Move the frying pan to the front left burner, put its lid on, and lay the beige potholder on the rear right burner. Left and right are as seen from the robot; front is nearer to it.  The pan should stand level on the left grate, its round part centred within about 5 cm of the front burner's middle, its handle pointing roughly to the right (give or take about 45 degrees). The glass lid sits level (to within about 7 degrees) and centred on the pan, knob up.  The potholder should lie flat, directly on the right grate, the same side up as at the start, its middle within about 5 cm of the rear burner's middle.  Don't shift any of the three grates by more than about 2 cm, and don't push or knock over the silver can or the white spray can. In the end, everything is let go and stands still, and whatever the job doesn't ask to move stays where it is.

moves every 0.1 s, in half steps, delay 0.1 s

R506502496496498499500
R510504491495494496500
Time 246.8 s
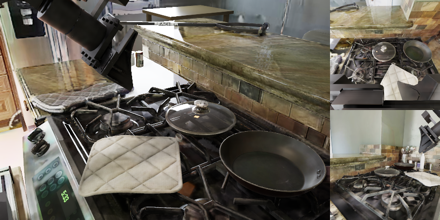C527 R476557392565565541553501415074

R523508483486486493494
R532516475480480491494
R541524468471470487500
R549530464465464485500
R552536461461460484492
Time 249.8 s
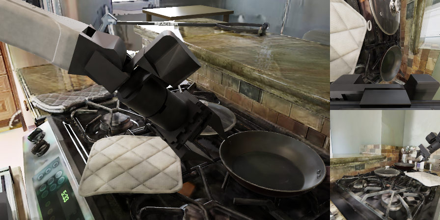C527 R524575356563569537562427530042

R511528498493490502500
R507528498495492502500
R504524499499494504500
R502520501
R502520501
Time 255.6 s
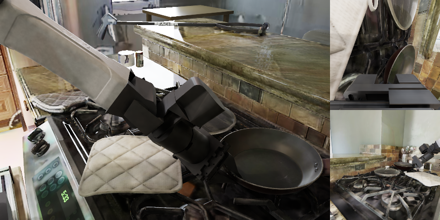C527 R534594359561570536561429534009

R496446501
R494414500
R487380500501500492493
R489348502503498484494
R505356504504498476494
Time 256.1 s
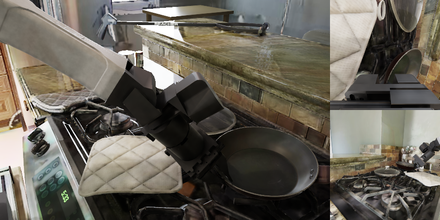C527 R527593358553578534569437536007

R521352507507498469494
R532360499506502466494
R529350497506502466494
R532352499506502464494
R537354498506502464494
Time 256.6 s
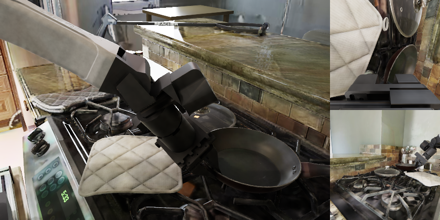C527 R523591358548580535571441537008

R539358499507502462493
R540362500507502462493
R539364499507502462493
R539362499507502462493
R537372498506502466492
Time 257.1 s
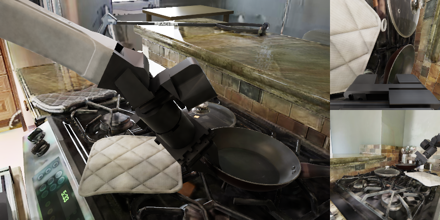C527 R524586358551578535569438537011

R527398501506502472490
R516434502504500482489
R504476501504500495489
R498510499503500503489
R497524497502502507490
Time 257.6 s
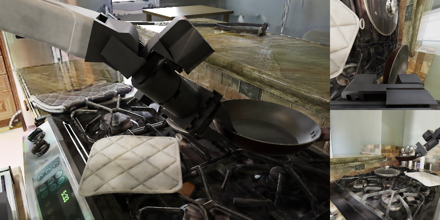C527 R529570359563569537559427536012

R497524497500502506490
R497524497498500506490
R497522497498500506490
R497522497
R499520497
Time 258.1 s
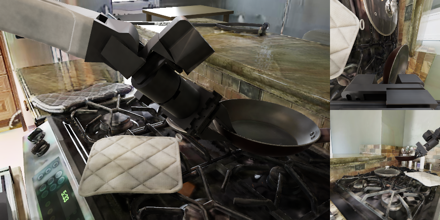C527 R529570359562569537560428535012

R498520499
R498520499
R498518499
R498514499
R498510499
R498506499
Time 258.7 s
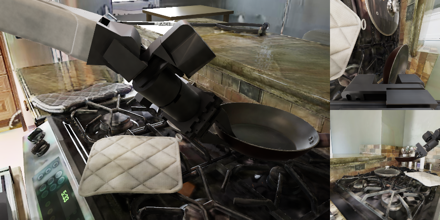C527 R528573359561570537561429535012

hold
hold
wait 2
R492498506
R481496510500504500490
R458492523500506500490
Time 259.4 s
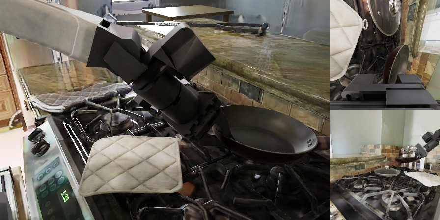C527 R528574359560571537562430535012

R439480535501510498490
R424458547502510494490
R424440552504512489490
R430436543505514487490
R429446538504518489490
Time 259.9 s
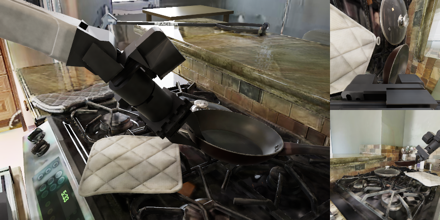C527 R513576368559574534565432535012

R426462535503520492490
R424470535502522494490
R426472535502522494490
R427470533502524494490
R428470530502526494490
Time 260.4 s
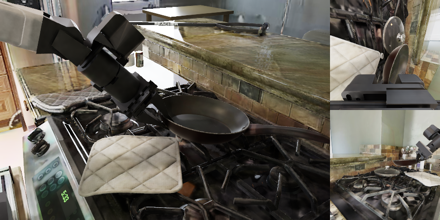C527 R498574379560573531566432533012

R430474530502528494490
R432476529501528492490
R434478530501530492490
R436480526501530492490
R438478525501532492490
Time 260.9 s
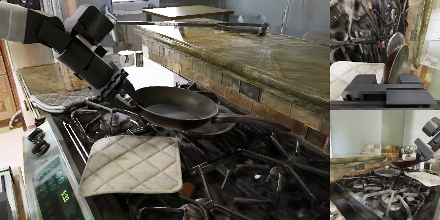C527 R485573391561574528568433531012

R441476523501534490490
R466472507502532488490
R473466511503532486490
R469464521501532485490
R459464537499532485490
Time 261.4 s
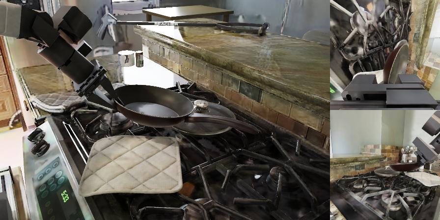C527 R471575399560576523571435527012

R477462528504528482490
R480460527507530481490
R475462527503532480490
R465464539501532479490
R459472549503530480490
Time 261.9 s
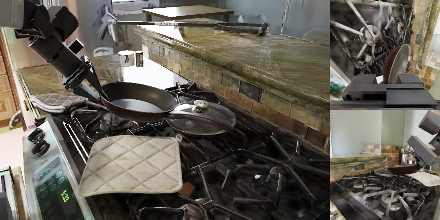C527 R460576410561578517574437524012

R461476550505530480490
R468478548505532479490
R470482549506532477490
R471486551506530477490
R470490553504528476490
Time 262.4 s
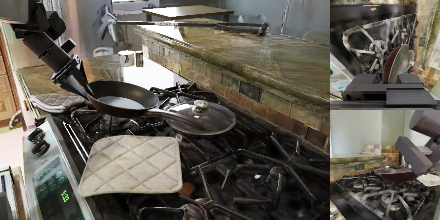C527 R449579422560579511577439518012

R472496554504528476490
R475504553505526474490
R485500541505522474490
R492504529503520473490
R495510521502516477490
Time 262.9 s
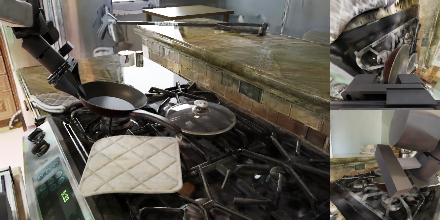C527 R440585434562578506577437509012

R497516514498512480490
R497512508496508482490
R502510501495506483490
R504508499495506483491
R507508498497506484492
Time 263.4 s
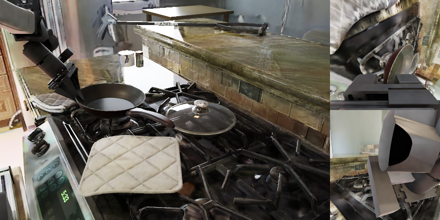C527 R438590438565576504576435505009

R506510496495504483492
R506510494493504485492
R507514487491502484492
R507518486489502483493
R506516483488504485493
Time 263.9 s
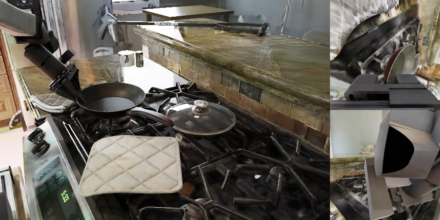C527 R438592440565575506576434502008

R505514479488504487493
R505512480488504487493
R505512479488504487493
R505512479488504487493
R505512479488504487493
R507510481489504488493
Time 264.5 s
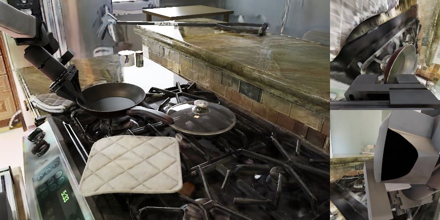C527 R438592440567574505574433503008

R505508485493504491493
R505508487493502495493
R501506490
R500506494
R499506497
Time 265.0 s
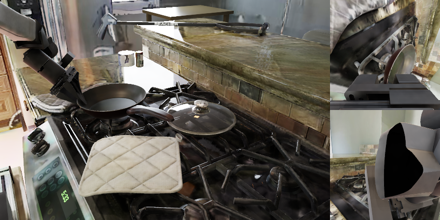C527 R439593438571571503570429504008

R499506497
R499506497
R498506499
R496506499
R496506499
R498506499
R498506499
R496506499
R496506499
R496506499
R496506499499500502521
R496506499499500502521
R498506499501500504518
R497498508505500504500
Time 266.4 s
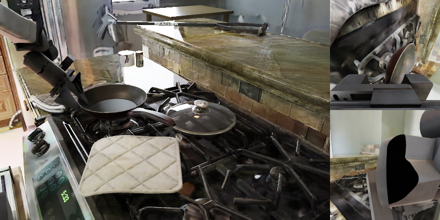C527 R439595436571570500570429507029

R497490509508500503500
R497490509508500503500
R497490509508500503500
R497490509508500503500
R497490508508500503500
R499490508506500502500
R499490508506500502500
R497490508
R498490506
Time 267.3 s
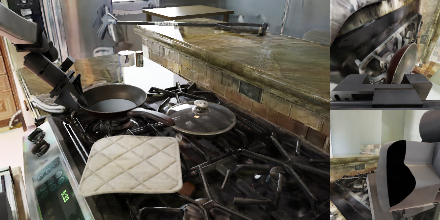C527 R439595437570571500571430507029

R500490506
R502492505
R502492505
R503492503
R503492503
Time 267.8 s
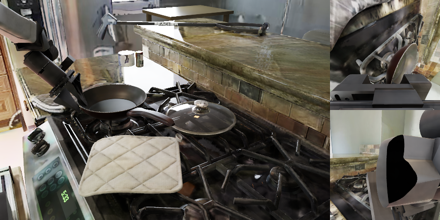C527 R438594437569572501572431506028

R504494501
R504494501
R502496501
R504496501
R504496499
R504496501
R502496501
R502496501
R504496499
R502496501
R502496501
R502496501
R502496501
R502496501
R498488499501500498507
R492480499501500498507
R477462500500500500510
R461450497501500503505
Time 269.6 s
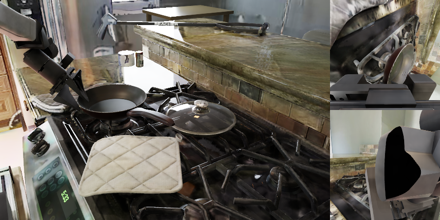C527 R439590438572570502570428505038

R462446493504502506512
R472446490509506510508
R505452485517512512513
R531460479522516514507
R554476473524518517510
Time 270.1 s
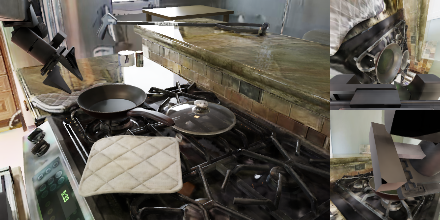C527 R437575437572569507569428495060

R569490474523518519505
R559508470513512522500
R557526465506508524500
R556538469508506524500
R551540469506504524500
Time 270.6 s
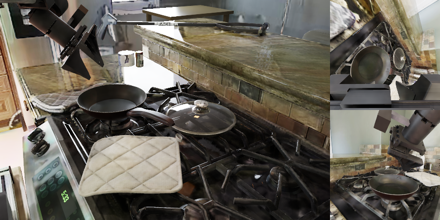C527 R455566435572568514568435466064

R551542469508504526500
R554546473512504526500
R551550476512502526500
R550554473511502527500
R550556478513502528500
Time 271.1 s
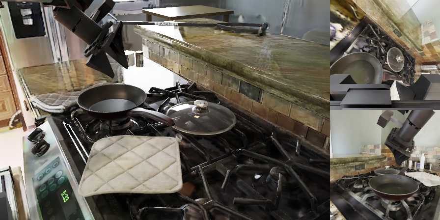C527 R472565430570569519566446448064

R547558481514500526500
R547560481516502527500
R549560481518500528500
R545558486518500528500
R547562487520500528500
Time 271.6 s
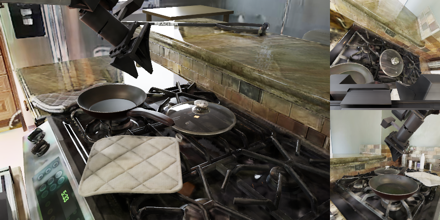C527 R488565425569568524562460433064

R549564492522502529500
R547566498522502529500
R552570502523502530500
R554568509526502528500
R552564510526502528500
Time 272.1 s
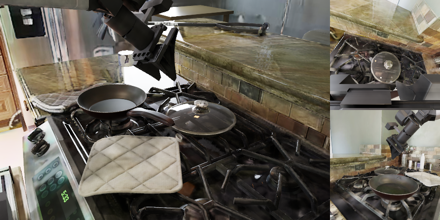C527 R503566420569566530558475422064

R529560513518498526500
R522558516517496525500
R519558517515496522500
R522558516513496522500
R518560510512498521500
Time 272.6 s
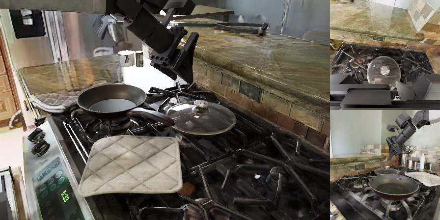C527 R511566419568565534555486418064

R513560511510496520500
R508558513508494520500
R505558515508494520500
R508558513508496520500
R509560512507496522500
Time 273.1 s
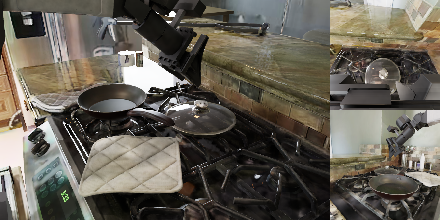C527 R515567418568564536553492416064

R509560512506496519500
R502560511504494518500
R495560513502492520500
R493560514502492520500
R493560514502492520500
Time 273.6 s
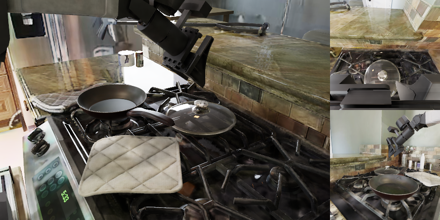C527 R517567418568563537552495415064

R490562511500494519500
R490562511500494519500
R490556509498494516500
R492538506500496513500
R493520502500498506500
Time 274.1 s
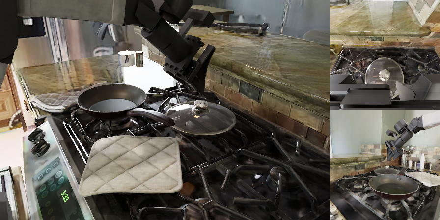C527 R517573420562568539554499416064

R496506499
R496504499
R497504497
R497504497
R497504497
R497504497
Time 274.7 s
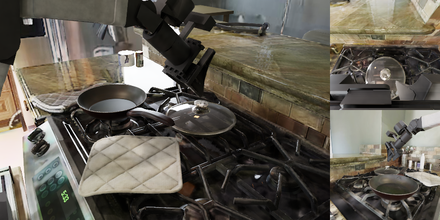C527 R516574420561568540555500416064

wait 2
R501496498
R501496498
R501496498
R500496500
R502494501
